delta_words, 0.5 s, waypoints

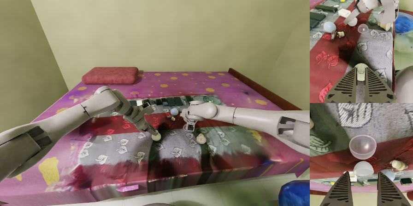R 235 570 697, 14 68 72, -98 0 19, 82. L -1 561 541, 52 82 22, 39 0 -92, 24. Base. Camera 615, 0 54 84, 100 0 0

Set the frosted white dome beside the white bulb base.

R right 2 down 4 near 1 tipaway 0 open 1 L right 0 close 4 B500500500
